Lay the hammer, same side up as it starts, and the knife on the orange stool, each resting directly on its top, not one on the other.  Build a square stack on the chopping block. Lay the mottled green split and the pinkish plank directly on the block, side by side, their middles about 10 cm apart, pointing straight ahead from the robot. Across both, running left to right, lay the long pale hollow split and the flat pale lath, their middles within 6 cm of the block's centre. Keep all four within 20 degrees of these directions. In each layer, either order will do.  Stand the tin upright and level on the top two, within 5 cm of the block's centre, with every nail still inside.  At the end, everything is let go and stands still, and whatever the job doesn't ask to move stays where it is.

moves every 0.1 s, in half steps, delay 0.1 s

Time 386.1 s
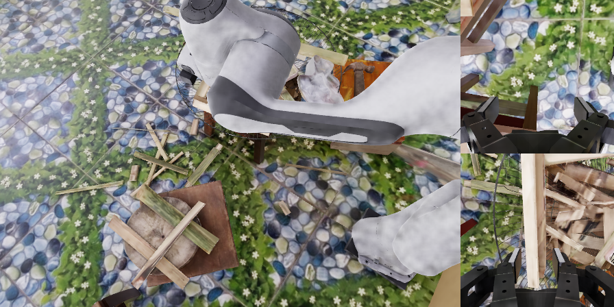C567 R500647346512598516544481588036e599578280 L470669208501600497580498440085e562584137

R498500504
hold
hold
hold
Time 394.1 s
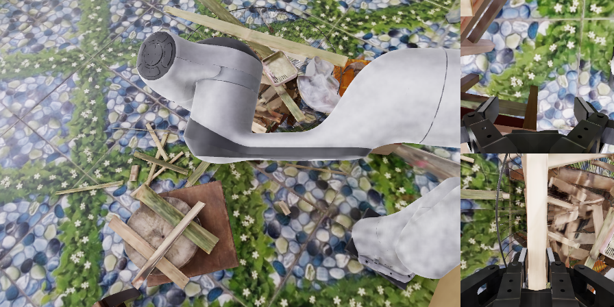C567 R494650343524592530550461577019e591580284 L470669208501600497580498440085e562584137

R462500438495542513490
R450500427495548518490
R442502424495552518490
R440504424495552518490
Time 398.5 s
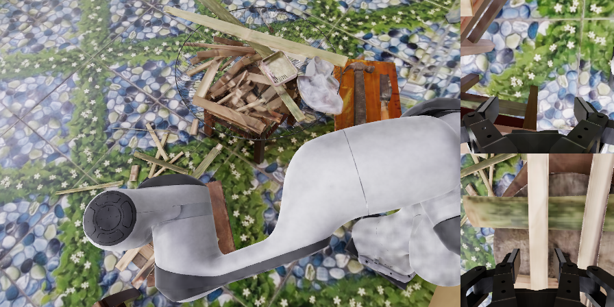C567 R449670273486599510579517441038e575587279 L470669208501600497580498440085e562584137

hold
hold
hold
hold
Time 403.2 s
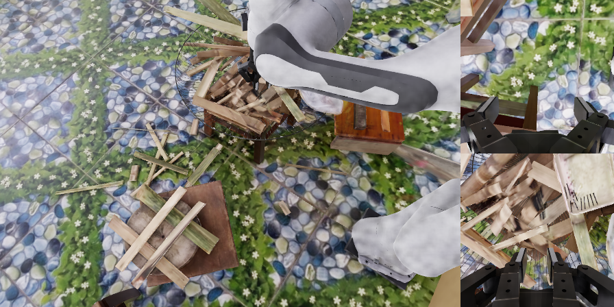C567 R520649363502600505599498517024e608576278 L470669208501600497580498440085e562584137

R559488568495474493500
R559490570496474491500
R557492574496474491500
R552496574496474491500
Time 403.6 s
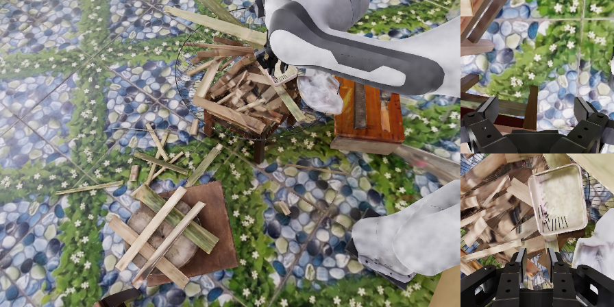C567 R530647373503600506596495527024e608576280 L470669208501600497580498440085e562584137

R535498554495480493500
R531498549495482493500
R527496545495482493500
R527496543495482493500
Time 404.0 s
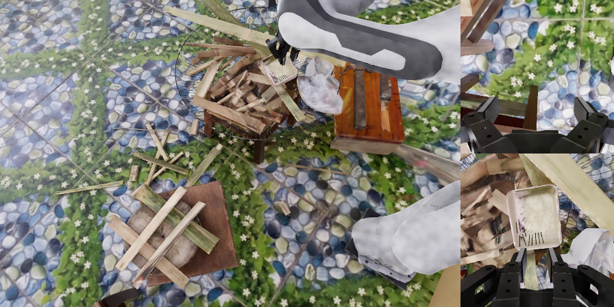C567 R537647381505600506594493534024e608576282 L470669208501600497580498440085e562584137

R522496536494486495500
R519496532494488495500
R515496528494488495500
R512496524494488495500
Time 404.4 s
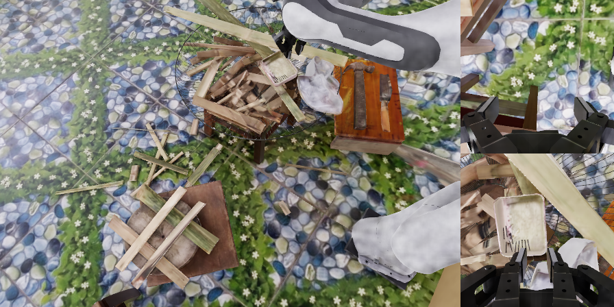C567 R541647386506600507592492539024e607577284 L470669208501600497580498440085e562584137

R511498523494490495500
R511498522494490495500
R511498522495490497500
R511498522495490497500
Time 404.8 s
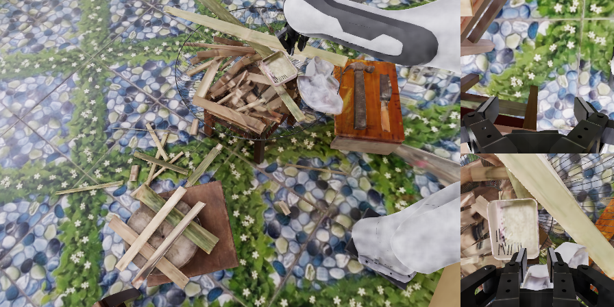C567 R543647389507600506591491541024e607577286 L470669208501600497580498440085e562584137

R509498518495492497500
R504498513495494497500
R500498509495494497500
R499498506495494497500
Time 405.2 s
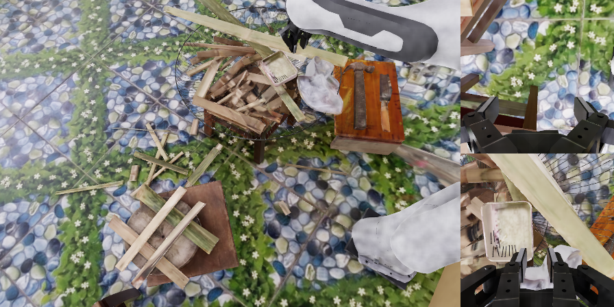C567 R545647391507600506590491543024e607577286 L470669208501600497580498440085e562584137

R499498506495494497500
R500498504495494497500
R499500506495496497500
R497500505
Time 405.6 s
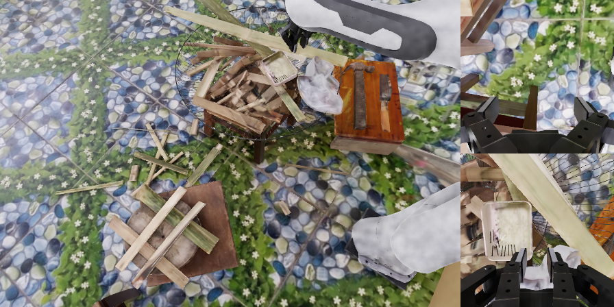C567 R545646391508600506589491544024e606577287 L470669208501600497580498440085e562584137

R496500503
hold
hold
R498500495
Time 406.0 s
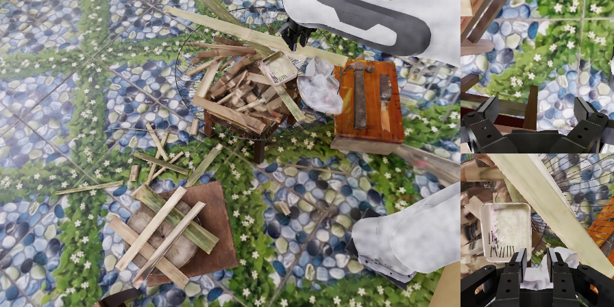C567 R545646392509600504589490545024e605578289 L470669208501600497580498440085e562584137

R500500496
R500500496
R500500496
R500500496
R496520500502500496500
R492542503504500493500
R490562506505500489500
R490572511506502488500
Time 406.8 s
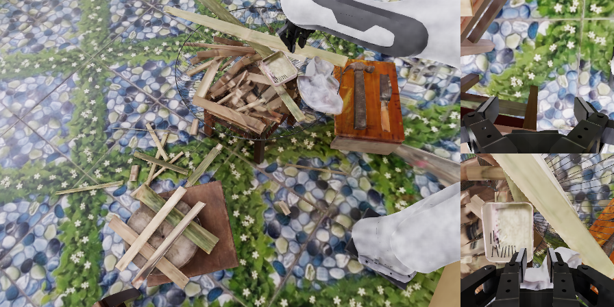C567 R544648392510599504588489546024e604578289 L470669208501600497580498440085e562584137

R490570515508502488500
R493550514508502493500
R496540512507502495500
R498532508508502497500
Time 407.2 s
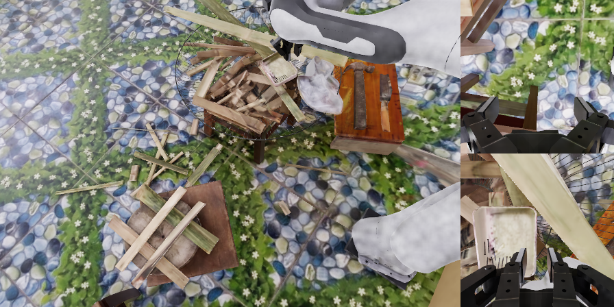C567 R543657392515599503587485546024e602579292 L470669208501600497580498440085e562584137

R499530506507502499500
R499530506507502499500
R501530507507502499500
R501530507507502499500
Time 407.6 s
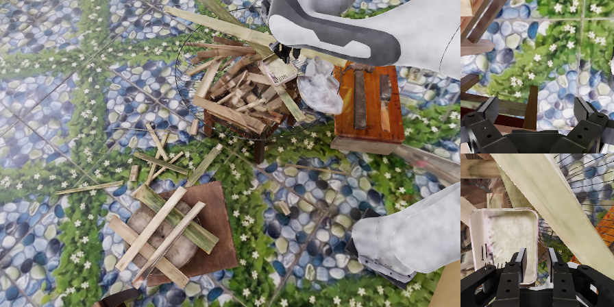C567 R543660393515599504587485547024e602580293 L470669208501600497580498440085e562584137

R501530507507502499500
R503526508507504499500
R503520508507504499500
R503514508507502499500
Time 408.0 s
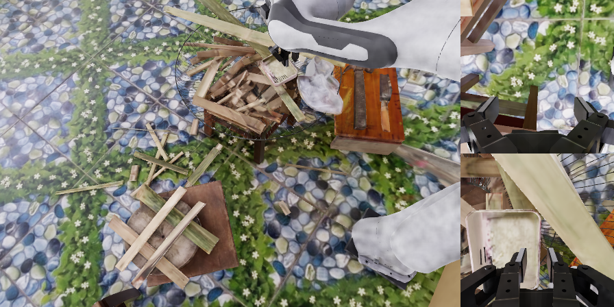C567 R542663393515599503587485547024e601580293 L470669208501600497580498440085e562584137

R503512508507502499500
R503510508507502499500
R503510504505502498500
R502506501
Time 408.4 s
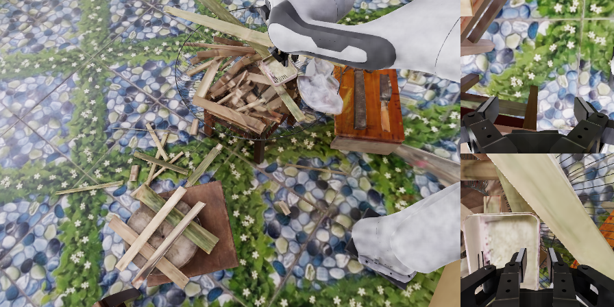C567 R542664393515599505587484546024e601580293 L470669208501600497580498440085e562584137

hold
hold
R499496497
R501496498
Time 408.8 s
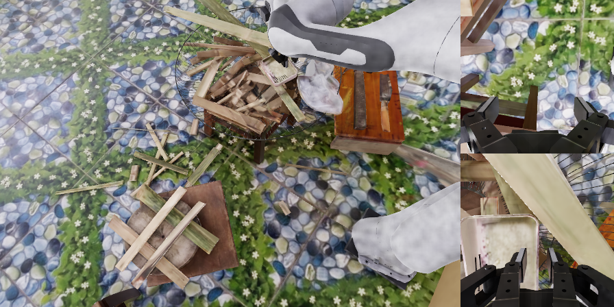C567 R543665394516599506588483545024e601580293 L470669208501600497580498440085e562584137

R501496498
R501496498
R501496498
hold
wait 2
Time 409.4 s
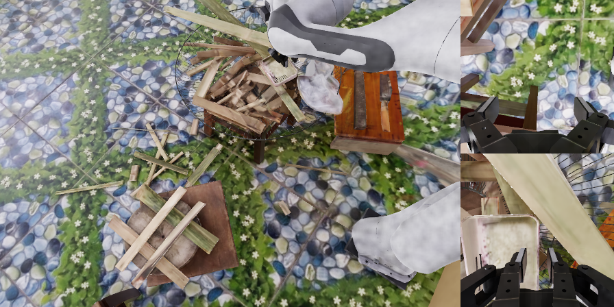C567 R543665394516599506588483545024e601580293 L470669208501600497580498440085e562584137

hold
hold
R501502498500500500476
R501500498500500500476
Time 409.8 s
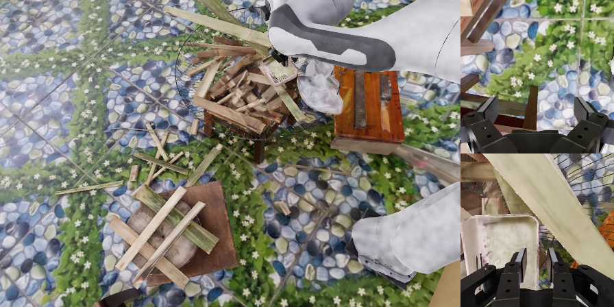C567 R543664394516599507588483545024e601580293 L470669208501600497580498440085e562584137

R501500498500500500479
R501500498500500500488
hold
R503504499
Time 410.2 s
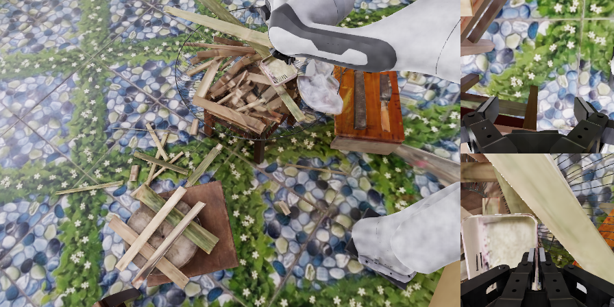C567 R542664394515599507588483545003e602580293 L470669208501600497580498440085e562584137

R503504499
R503502499
R503492499
R503484499
R501468498
R498454499
R490434497500496500497
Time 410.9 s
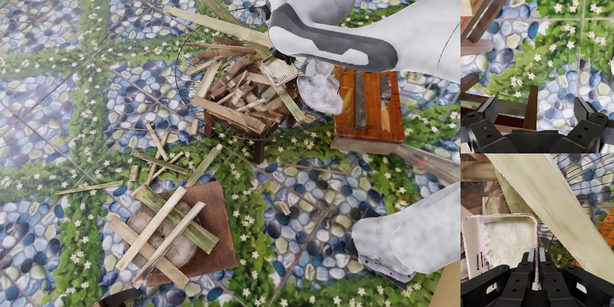C567 R543663393516599507588483545003e602579292 L470669208501600497580498440085e562584137

R480418495500492500497
R471416492500488500497
R465420489498484499497
R472442493498486499497
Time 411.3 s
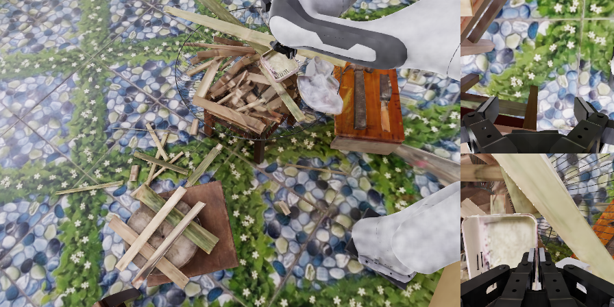C567 R541654392515599508587483547003e603579290 L470669208501600497580498440085e562584137

R480462499498490499497
R489478504498494499497
R495484506
R495486506
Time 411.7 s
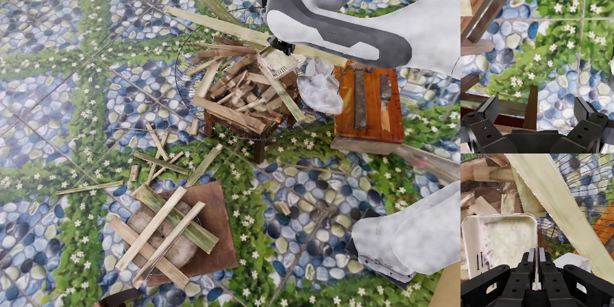C567 R539650390515598508585483549003e603579290 L470669208501600497580498440085e563584137

R494486508
R494488508
R494492508
R495498506
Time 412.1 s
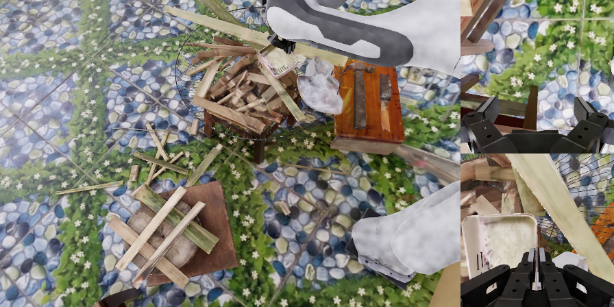C567 R539648391515598508585483550003e602579290 L470669208501600497580498440085e563584137

R495502506
R497504505
R501504503
hold
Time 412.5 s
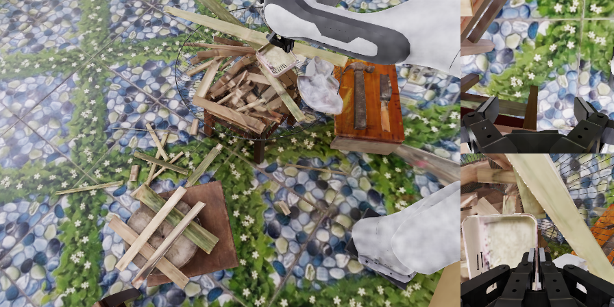C567 R538648391516598508584483551003e602579291 L470669208501600497580498440085e563584137

hold
hold
R499498497
R499498497
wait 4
R487498478499498502497
R473498457498496504497
R459498434498494504497
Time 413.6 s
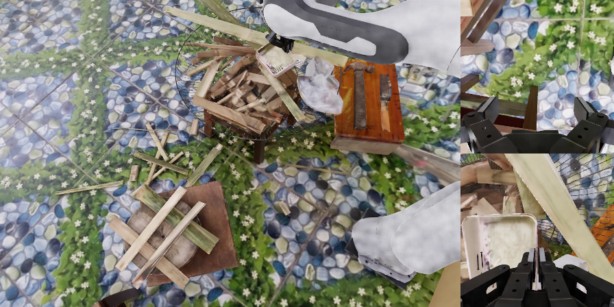C567 R537648391515598508584483551003e601579291 L470669208501600497580498440085e563584137

R450500416497494505497
R449504407499494506497
R449506402498496508497
R451508401498496508497
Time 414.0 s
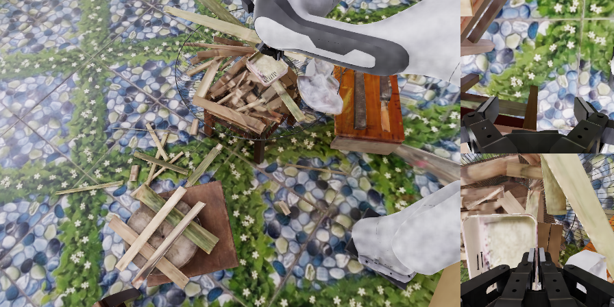C567 R531648384515599508581483556003e601579289 L470669208501600497580498440085e563584137

R452508404498498508497
R452508408498498508497
R451508410498498508497
R451510410497498510497
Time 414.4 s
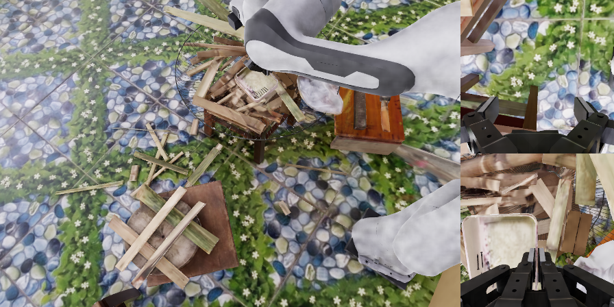C567 R522647370513599508579485560003e602577284 L470669208501600497580498440085e563584137

R451510410497498510497
R451510412499498511497
R451510412499498511497
R448510413499498511497
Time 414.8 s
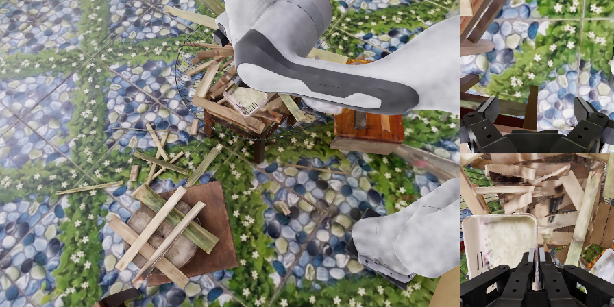C567 R514647358511599508577487563003e603577281 L470669208501600497580498440085e563584137

R448510413499498511497
R448508413499498511497
R450508414499498511497
R450508414499498511497
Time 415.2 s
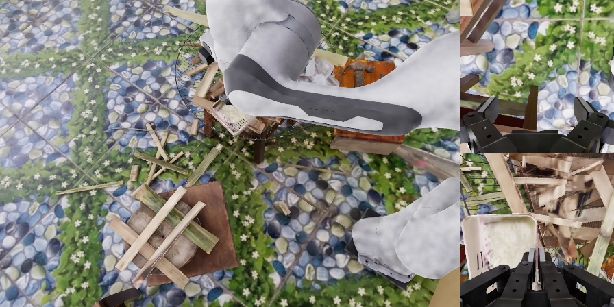C567 R506647346508599508574489566003e603577278 L470669208501600497580498440085e563584137

R449510416499498511497
R449510416497498510497
R449510416497498510497
R446510416497498510497
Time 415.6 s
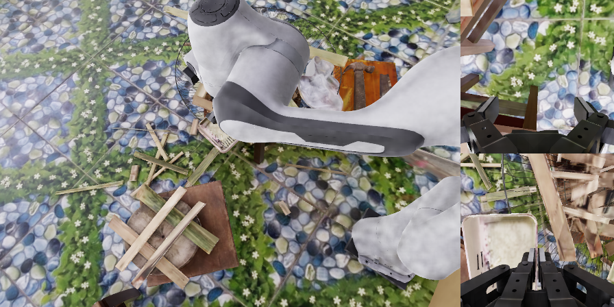C567 R498647334506600508572490569003e602577276 L470669208501600497580498440085e563584137

R444510416497498510497
R442512416497496510497
R441514418497496510497
R438518419495498509497
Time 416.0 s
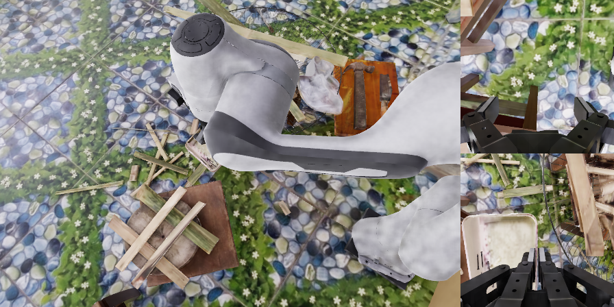C567 R491647322503600508569492572003e602577275 L470669208501600497580498440085e563584137

R435520420495498509497
R433522419494498508497
R431520420494500508497
R428520421494500508497
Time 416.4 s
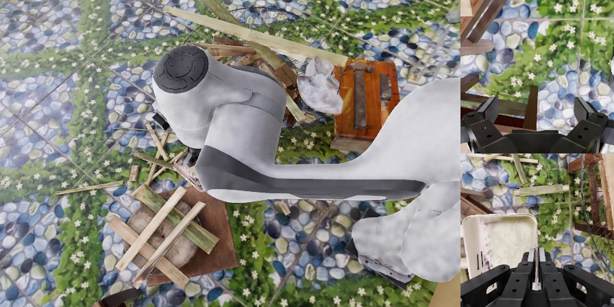C567 R485649312501600508566493575003e600577274 L470669208501600497580498440085e563584137

R428520421494500508497
R428522421494500508497
R427524423495500506497
R427526423495498506497
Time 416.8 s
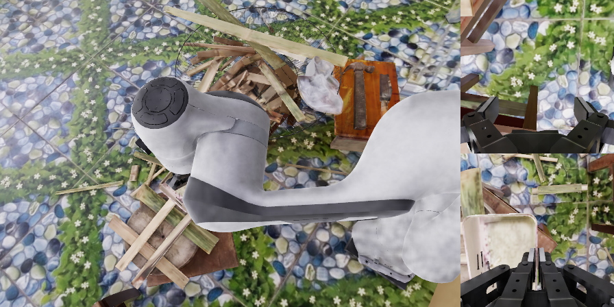C567 R478650300499600507564496577003e597578275 L470669208501600497580498440085e563584137

R426526424497498505497
R425526426497498505497
R426526429
R440522450
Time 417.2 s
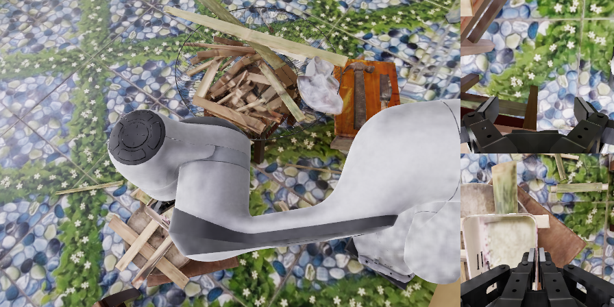C567 R469653287497600504561498579003e591580276 L470669208501600497580498440085e563584137

R447530459500502504497
R453536469500500504497
R456540471
R463534476
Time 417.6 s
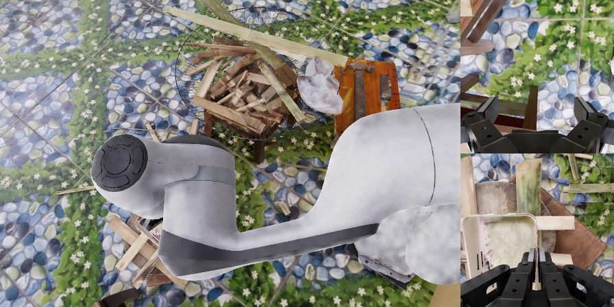C567 R464656281497600503560499580003e586581277 L470669208501600497580498440085e563584137

R471534483
R476532490502504505497
R480530495502504505497
R482532495502504505497
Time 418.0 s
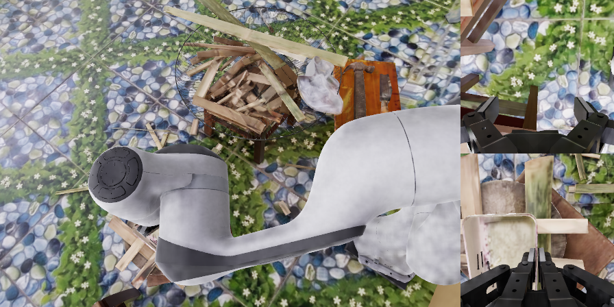C567 R461660278496600503560500580003e583583278 L470669208501600497580498440085e563584137

R487534495
R489536495
R492536494
R494530495
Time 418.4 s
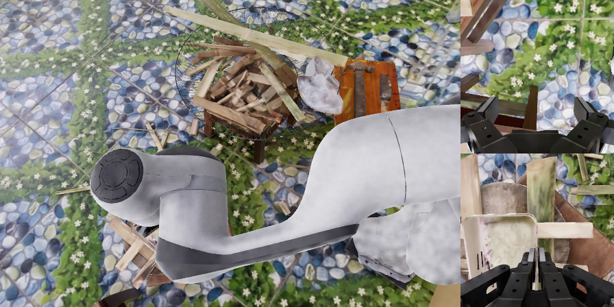C567 R460663278496600503560501580003e582583278 L470669208501600497580498440085e563584137

R494524495
R494518495
R494516495503504504523
R494516495503504504523
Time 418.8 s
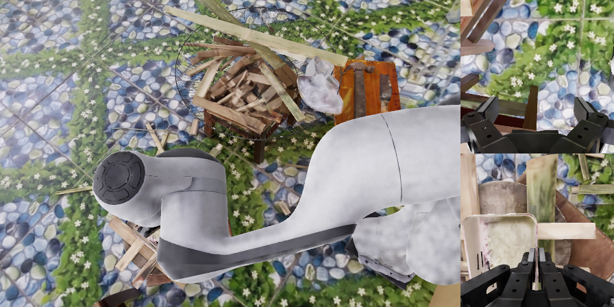C567 R460665278496600503560501580004e582583279 L470669208501600497580498440085e563584137

R496514495502502501520
R496512498502502501512
R497506501
R498502504
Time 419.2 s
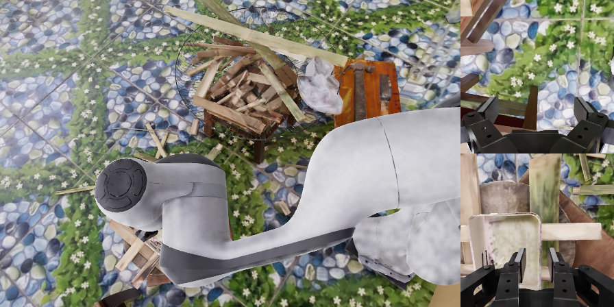C567 R460666277495600504561500580026e582583278 L470669208501600497580498440085e563584137

R500500504
hold
hold
hold
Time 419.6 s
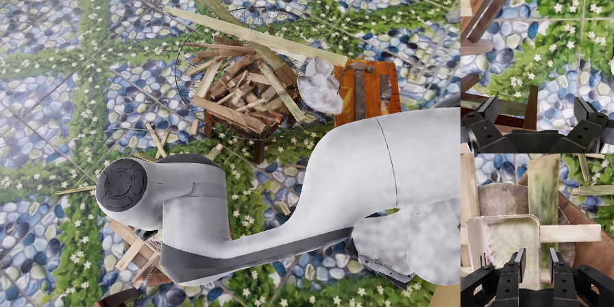C567 R459667277494600504561500579026e582583278 L470669208501600497580498440085e562584137

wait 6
R500476500
R500454500
R506430496
R516410490
R533402479499498497515
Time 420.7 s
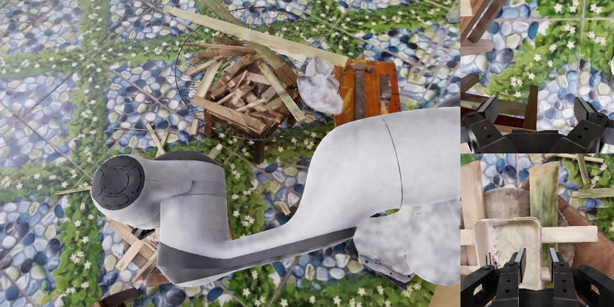C567 R459662278493600505561501579026e583583278 L470669208501600497580498440085e562584137

R546402467497498496515
R555406458496498495523
R559410454494498495515
R558418456494498495519
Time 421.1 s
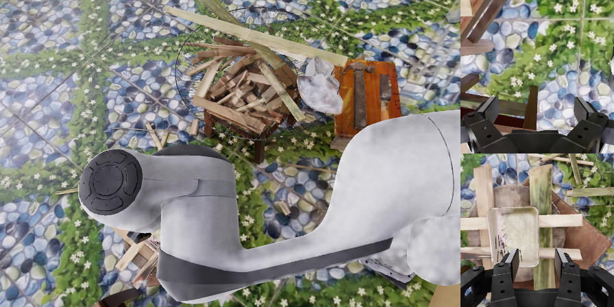C567 R463649275493600506562499579043e588581275 L470669208501600497580498440085e562584137

R555424458493498496514
R540450469493498496506
R530470477493498496500
R521488486494498495500
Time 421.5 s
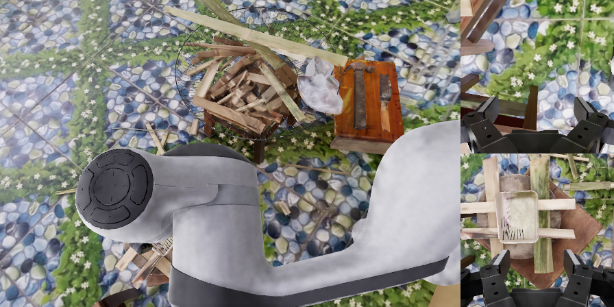C567 R468638271492599506562500579060e593579272 L470669208501600497580498440085e562584137

R515498488494498495500
R514500487494498495500
R513500488494498495500
R510500489496496495500
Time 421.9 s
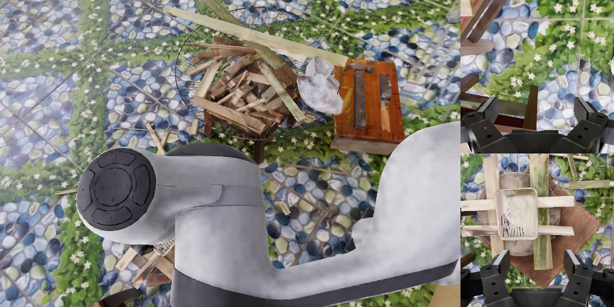C567 R469638270493600506562500579060e594578271 L470669208501600497580498440085e562584137

R507498495
R504496497
R502496501
R501496503
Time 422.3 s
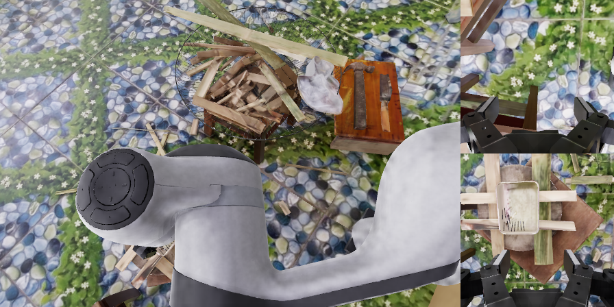C567 R470638269495600504561500579060e594578271 L470669208501600497580498440085e562584137

R499496502
hold
hold
hold
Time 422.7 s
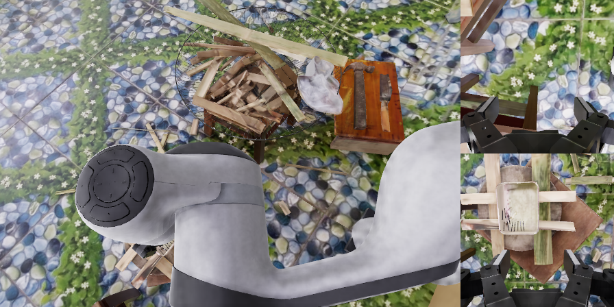C567 R470638269495600504561500580060e594578271 L470669208501600497580498440085e562584137

hold
hold
hold
hold
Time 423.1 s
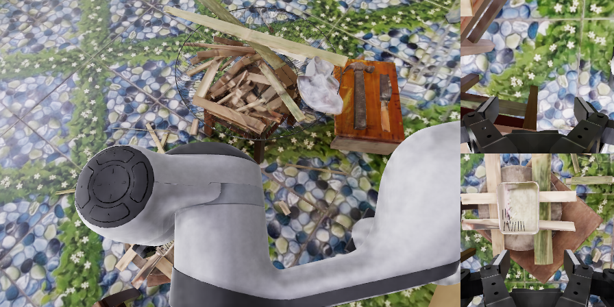C567 R470638269494600504560500580060e594578271 L470669208501600497580498440085e562584137

hold
hold
hold
hold
